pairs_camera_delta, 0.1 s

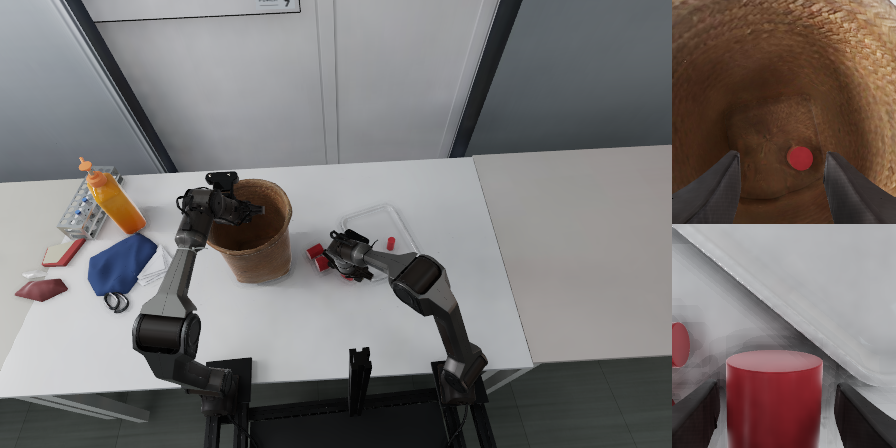R 45 146 1149, 15 38 91, 85 42 -31, 66. L -251 -26 975, 8 8 99, 100 -3 -8, 48. Camera 1057, -3 -56 -83

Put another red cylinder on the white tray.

R: position x=+0 y=+0 z=+0 grip=-3 | L: position x=+0 y=+0 z=+0 rotation rx=+0.1 ry=+0.0 rz=+0.0 grip=+3
